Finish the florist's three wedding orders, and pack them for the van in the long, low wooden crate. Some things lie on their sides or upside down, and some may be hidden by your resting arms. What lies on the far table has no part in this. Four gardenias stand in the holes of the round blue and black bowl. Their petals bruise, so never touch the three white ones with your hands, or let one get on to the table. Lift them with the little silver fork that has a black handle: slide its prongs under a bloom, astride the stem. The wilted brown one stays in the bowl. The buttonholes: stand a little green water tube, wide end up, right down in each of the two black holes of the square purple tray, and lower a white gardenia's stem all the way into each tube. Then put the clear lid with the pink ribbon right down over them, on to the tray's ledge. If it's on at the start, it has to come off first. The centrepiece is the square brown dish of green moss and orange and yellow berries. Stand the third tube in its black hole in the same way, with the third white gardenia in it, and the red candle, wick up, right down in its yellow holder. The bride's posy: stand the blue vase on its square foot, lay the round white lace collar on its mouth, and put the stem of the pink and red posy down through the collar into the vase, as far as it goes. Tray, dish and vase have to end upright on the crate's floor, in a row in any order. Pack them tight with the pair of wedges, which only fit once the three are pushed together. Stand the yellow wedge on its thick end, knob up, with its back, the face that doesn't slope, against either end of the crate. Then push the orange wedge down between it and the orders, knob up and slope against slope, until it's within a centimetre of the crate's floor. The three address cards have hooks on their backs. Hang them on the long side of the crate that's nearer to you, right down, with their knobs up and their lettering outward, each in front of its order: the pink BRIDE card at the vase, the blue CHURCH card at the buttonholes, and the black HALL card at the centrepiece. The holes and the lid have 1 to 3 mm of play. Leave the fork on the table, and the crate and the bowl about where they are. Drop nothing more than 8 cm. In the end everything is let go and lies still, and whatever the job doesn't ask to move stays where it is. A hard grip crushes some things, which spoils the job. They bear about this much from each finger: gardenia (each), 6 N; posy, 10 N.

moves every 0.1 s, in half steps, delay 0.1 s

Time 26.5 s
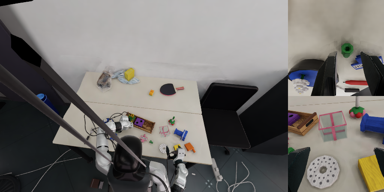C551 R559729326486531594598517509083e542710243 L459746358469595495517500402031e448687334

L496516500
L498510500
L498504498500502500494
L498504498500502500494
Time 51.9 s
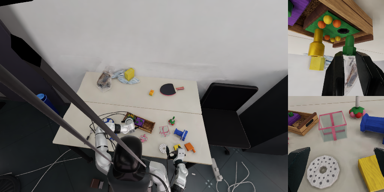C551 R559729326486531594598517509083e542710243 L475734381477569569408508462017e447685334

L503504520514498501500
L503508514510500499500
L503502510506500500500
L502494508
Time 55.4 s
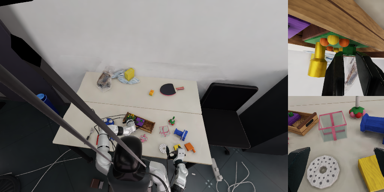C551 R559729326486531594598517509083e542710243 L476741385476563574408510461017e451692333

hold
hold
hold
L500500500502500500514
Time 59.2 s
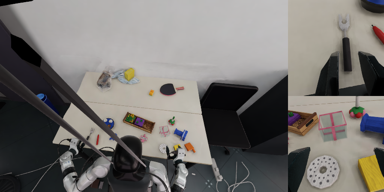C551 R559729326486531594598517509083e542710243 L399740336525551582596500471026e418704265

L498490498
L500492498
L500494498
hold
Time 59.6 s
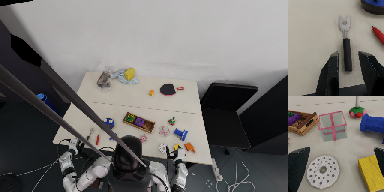C551 R559729326486531594598517509083e542710243 L399739336525550583596499472026e418704265

hold
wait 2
L504514508498498500500
L509528516
L511538519
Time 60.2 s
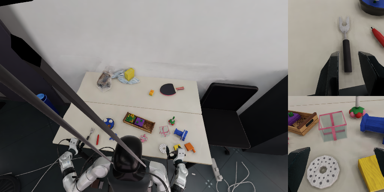C551 R559729326486531594598517509083e542710243 L400739337525549583596499471026e418704265

L505542514
L503538510
L502534508
L502530506
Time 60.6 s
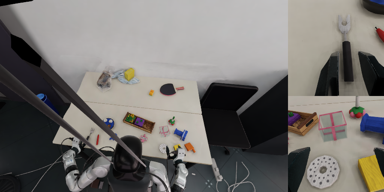C551 R559729326486531594598517509083e542710243 L401744340525549584596499472026e418707269

L502526504
L502520502
L502516502
L504514502
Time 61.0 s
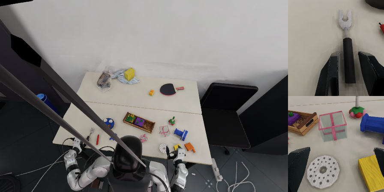C551 R559729326486531594598517509083e542710243 L401747341525549583596499472026e419709270

L504512500
L502510500498498500474
L502508500498498500474
L502506500498500500488
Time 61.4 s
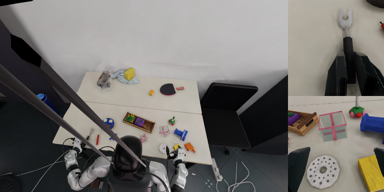C551 R559729326486531594598517509083e542710243 L401748341525549583596499472013e419709270

L502506500498500500488
L502506500498500500488
L502506498
L502506498
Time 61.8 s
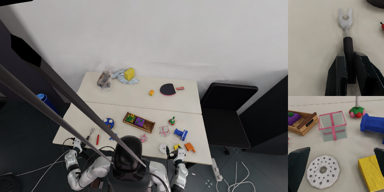C551 R559729326486531594598517509083e542710243 L401748342524549584596499473012e419709270

L502504498
L502504498
L502504498
L500504498
L500504498
L500504498
L500504498
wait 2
L500504498
L500504498
L500484498
L500464498
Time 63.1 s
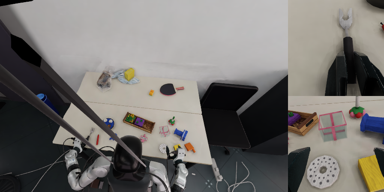C551 R559729326486531594598517509083e542710243 L401748342524549584596500473012e419709270

L514438499492502500490
L528418506488504503490
L561398509477508511490
L584394503463510514490
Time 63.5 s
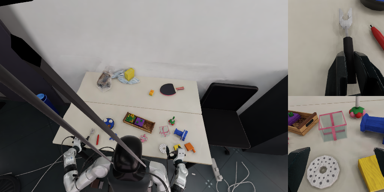C551 R559729326486531594598517509083e542710243 L404741339524560576596498472012e416702267

L586410501465512512490
L572430498474510509490
L538458500488502505490
L516474501
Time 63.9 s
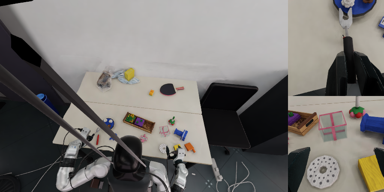C551 R559729326486531594598517509083e542710243 L417728338522577560594500466012e412690268

L504484506
L503484510506502500490
L501486510506502500490
L501486510508502500490
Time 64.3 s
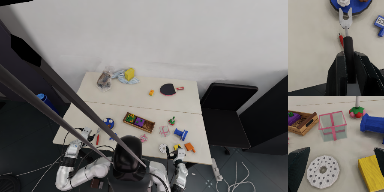C551 R559729326486531594598517509083e542710243 L418727338522579558594499466012e411689269

L501488510506500500490
L500494506
hold
hold
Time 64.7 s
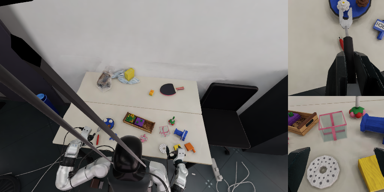C551 R559729326486531594598517509083e542710243 L418726339522577560594500465012e411689269

hold
L500520502
L500542504
L500558504
L498560504
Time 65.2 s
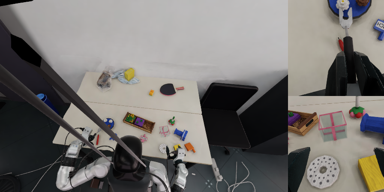C551 R559729326486531594598517509083e542710243 L419729339523576560594499465012e411690270

L502544508
L505526514
L507514518
L507508520
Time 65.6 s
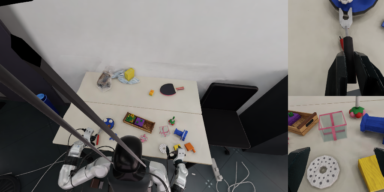C551 R559729326486531594598517509083e542710243 L419735342522576561594500466012e411693271

L509508520
L511508519
L511506517
L509506514
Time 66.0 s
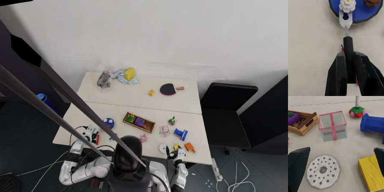C551 R559729326486531594598517509083e542710243 L420736346522576561594501466012e410694276

L509506512
L509506512
L509504514
L507504514
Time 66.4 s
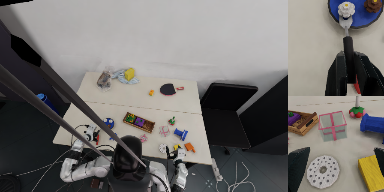C551 R559729326486531594598517509083e542710243 L422736349522577561594500466012e410694279

L506504508
L504504502
hold
hold
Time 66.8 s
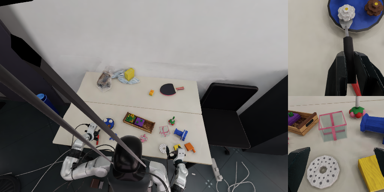C551 R559729326486531594598517509083e542710243 L422736350522577560594500466013e410694281

hold
L502492502502502500490
L502484502
L502478502
L502474502
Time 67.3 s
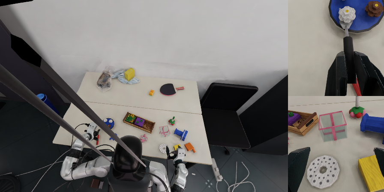C551 R559729326486531594598517509083e542710243 L422735351521577560594500466013e410694281

L502476500
L502478500
L502480500
L502480500
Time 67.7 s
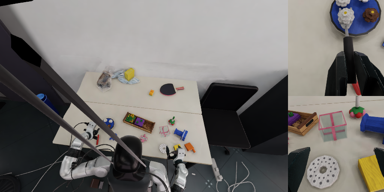C551 R559729326486531594598517509083e542710243 L422731351521577561594501466013e410692281

L502480498
L502478498
L504474500
L504470500
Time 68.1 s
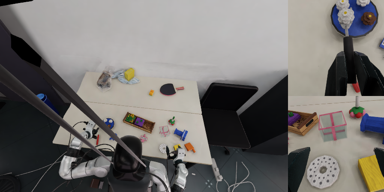C551 R559729326486531594598517509083e542710243 L422728351521577561594500466013e409691282

L529468508500508500490
L553464521502516500490
L567474522500520500490
L565490516496518498490
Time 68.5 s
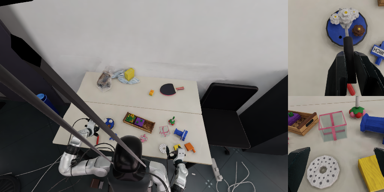C551 R559729326486531594598517509083e542710243 L428721354525575561592502460013e409688286

L561502515496516498490
L559504519496516498490
L563510522496516498490
L568514526496516498490e511492555
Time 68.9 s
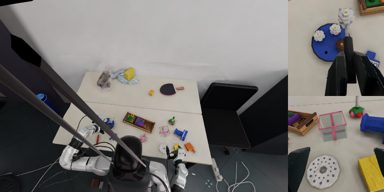C551 R559729326486531594598517509083e542710243 L441718359533575557585503447013e410684295

L576524530494516496490e518530571
L580534532490516501490
L576538532488514507490
L570530536490512509490
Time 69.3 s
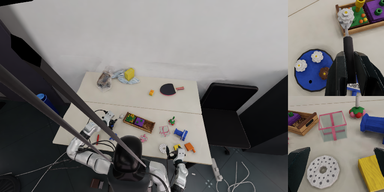C551 R559729326486531594598517509083e542710243 L456719365542573554579499439013e413686306

L550530529494506508490
L529530522498502508490
L509520514
L505502510
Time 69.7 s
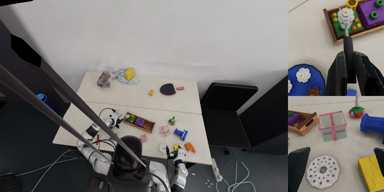C551 R559729326486531594598517509083e542710243 L465724369542577548576499435013e420691316

L501492510
L502492508
L504492508
L504492506
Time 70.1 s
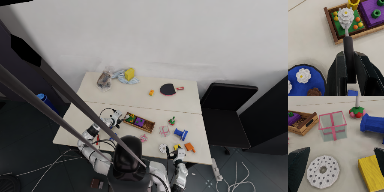C551 R559729326486531594598517509083e542710243 L465725369541577548577500436013e420692317

L504492506
L502496504
hold
hold
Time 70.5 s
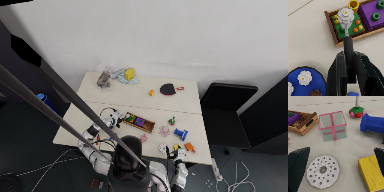C551 R559729326486531594598517509083e542710243 L465724370541576550576501435013e421692317

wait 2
L500504500
L500506500
L500508500
L500510498
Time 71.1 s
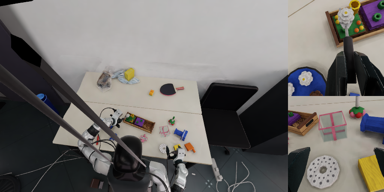C551 R559729326486531594598517509083e542710243 L465724371541576550577501436013e421692317

L500512498
L500512498
L502512498
L502510498
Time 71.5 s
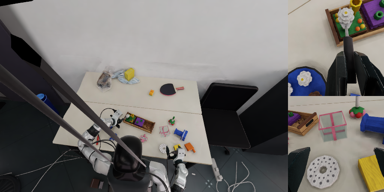C551 R559729326486531594598517509083e542710243 L465726371541576550577501436013e421693317

L502512496
L502512496
L502516498
L502518498
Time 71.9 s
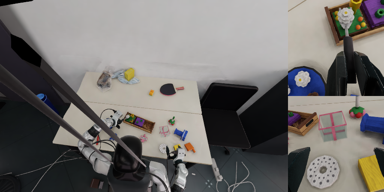C551 R559729326486531594598517509083e542710243 L465728370541576550577501436013e421694316

L502520498
L502520498
L502516498
L500516498
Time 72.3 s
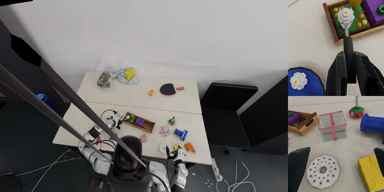C551 R559729326486531594598517509083e542710243 L465731370541576550577501436013e421695316

L500516498
L502516498
L502510498
L500506498
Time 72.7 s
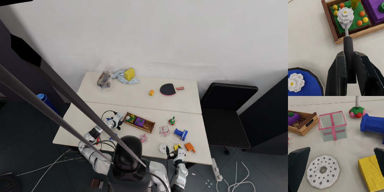C551 R559729326486531594598517509083e542710243 L465733370541576550576501436013e421696315

hold
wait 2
L498504498
hold
hold
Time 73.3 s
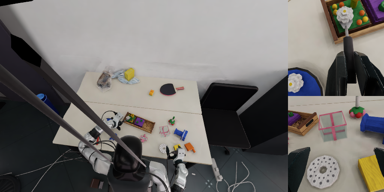C551 R559729326486531594598517509083e542710243 L465734370541576550576501436013e421696315

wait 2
L496500494
L489500487
L487498481
L489496479
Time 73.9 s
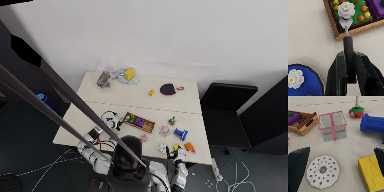C551 R559729326486531594598517509083e542710243 L463735369540577550577502436013e420696314

L489496477
L489494475
L491492478
L493490482
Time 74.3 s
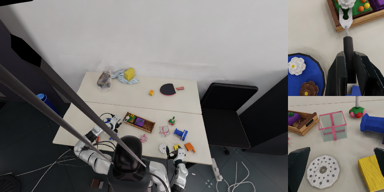C551 R559729326486531594598517509083e542710243 L460735365540577550577502436013e417695310

L497486488
L495484488
L499480490
L502478492
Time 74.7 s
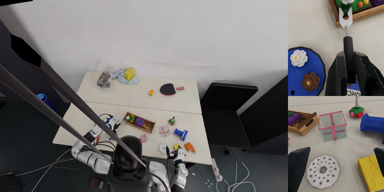C551 R559729326486531594598517509083e542710243 L458733363540577550577503436013e415693307

L504478492
L500478494
L488472497
L476470497
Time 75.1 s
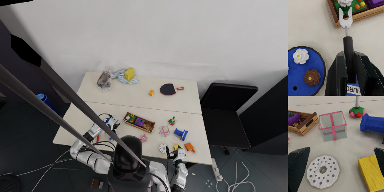C551 R559729326486531594598517509083e542710243 L458730362540577550577502436013e414690306

L442476499500502494490
L412482501502500492490
L406482509506498496490
L428474510510502493490
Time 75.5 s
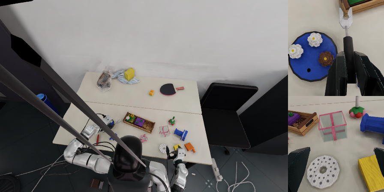C551 R559729326486531594598517509083e542710243 L446728360541578548577498436013e411683300

L463476512510502493490
L483482511508500498490
L501486510506500498490
L498494504
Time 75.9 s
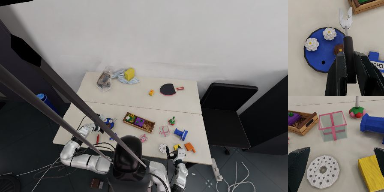C551 R559729326486531594598517509083e542710243 L439726361544575550576498435012e410679296

L498494504
L498494504
L498496502
L498496502
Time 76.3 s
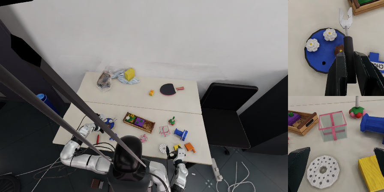C551 R559729326486531594598517509083e542710243 L439725361544574550576499435012e410679296

hold
hold
L496498502500502500490e500502500
L484494507504504500490e498508498
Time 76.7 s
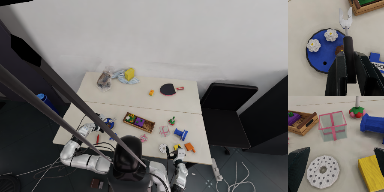C551 R559729326486531594598517509083e542710243 L439725361544574551576499436012e410679296

L467490512508506500490e498518494
L443486513510506501490e495524490
L424484508510504505490e495528488
L408490495504502508490e497528484
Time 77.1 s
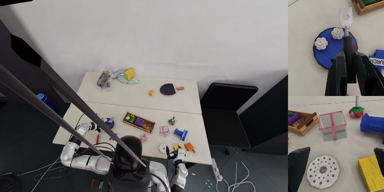C551 R559729326486531594598517509083e542710243 L433724362546572552575500434012e410682295

L401500478498500508490e497528480
L402506465494496508490e497524480
L418510459490496509490e499518480
L446506469492496506490e499512486
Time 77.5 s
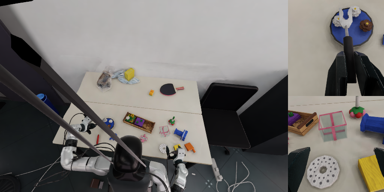C551 R559729326486531594598517509083e542710243 L416725358544574551576500435012e409686292

L473502483e500506494
L492502492
L498504496
L498506496
